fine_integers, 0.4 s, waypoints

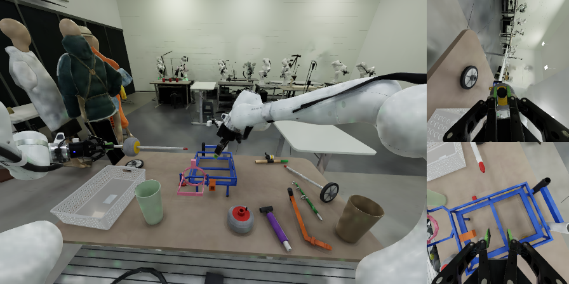R 578 -14 136, 2 40 -91, 94 -32 -12, 42. L 590 551 153, 69 -69 -21, 29 0 96, 23. Camera -102 -27 571, 88 4 -47, 6 -100 1
57793,-1395,13594,-22874,-15992,-3628,4168,59014,55061,15270,15858,8573,4175,2309

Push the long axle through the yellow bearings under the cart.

58010,-1109,9540,-19976,-19361,-2027,4172,59150,55137,15129,15865,8573,4196,2
